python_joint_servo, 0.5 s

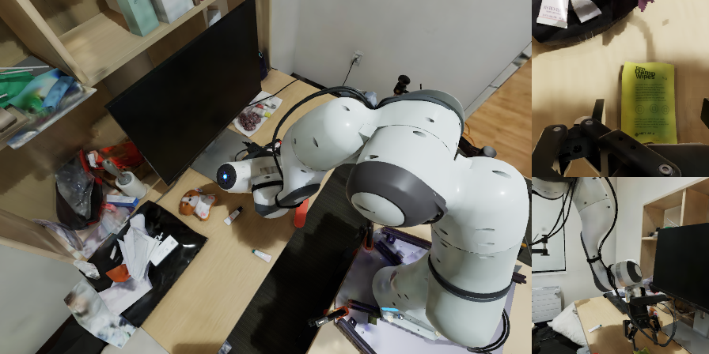R joints 1 31 -2 -121 -49 137 -42, 527 -107 46, -8 -54 -84, -99 12 2, 88. Camera 291 279 921, 26 -39 -88, -83 -56 0
arm.servo_j([0.011, 0.543, -0.037, -2.118, -0.859, 2.394, -0.731])
arm.gripper.move(0.088)

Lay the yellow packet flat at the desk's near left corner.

arm.servo_j([0.016, 0.588, -0.054, -2.095, -0.870, 2.413, -0.688])
